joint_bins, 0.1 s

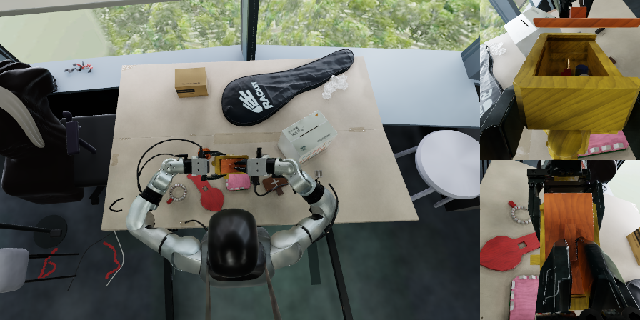R joints -57 -61 13 -27 47 39 51, 265 -18 241, 18 91 -38, 93 -3 37, 8. L joints -61 69 -41 -5 -53 1 -54, 284 29 202, 8 -95 -29, -93 4 -37, 62. Camera 3 -15 1039, 33 -2 -94, -6 -100 0

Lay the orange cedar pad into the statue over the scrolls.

128 128 128 129 127 127 129 0 128 128 128 128 128 128 128 66
